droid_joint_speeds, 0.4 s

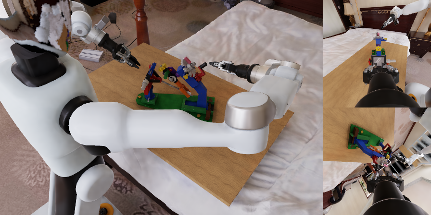R joints 45 37 -92 65 -79 23 73, 575 -163 394, 9 95 -29, -80 24 55, 31. L joints -33 -5 66 -123 -73 32 23, 438 139 311, 42 -67 -61, -85 -53 0, 22. Camera -198 -616 1003, 52 49 -70, 69 -72 0

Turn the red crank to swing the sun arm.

[-0.06, -0.03, 0.00, 0.02, 0.10, 0.01, -0.09, 0.70, 0.00, 0.00, 0.00, 0.00, 0.00, 0.00, 0.00, 0.78]
